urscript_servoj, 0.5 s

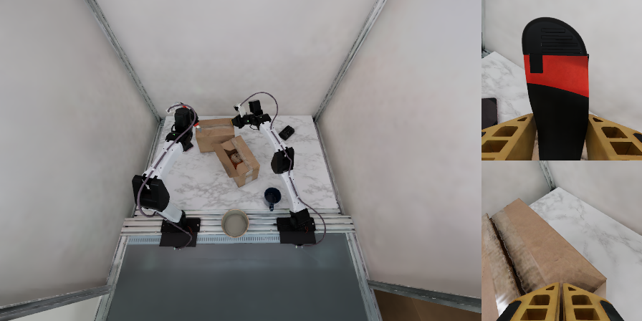R joints 22 153 154 -38 -41 -7, 574 38 177, 31 83 -45, 82 -48 -31, 1. L joints -10 92 80 -9 -20 -35, 499 263 310, 93 17 -34, 32 -83 45, 37. Camera -157 1 984, 49 -1 -87, -1 -100 1
servoj([0.3883, 2.6762, 2.6799, -0.6651, -0.7241, -0.1240]) # right
rq_move(252) # right
servoj([-0.1808, 1.6090, 1.3994, -0.1584, -0.3562, -0.6163]) # left
rq_move(154) # left

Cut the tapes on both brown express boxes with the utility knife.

servoj([0.3884, 2.6628, 2.7374, -0.6865, -0.7312, -0.1253]) # right
rq_move(255) # right
servoj([-0.1727, 1.6529, 1.5277, -0.2544, -0.3532, -0.6008]) # left
rq_move(255) # left
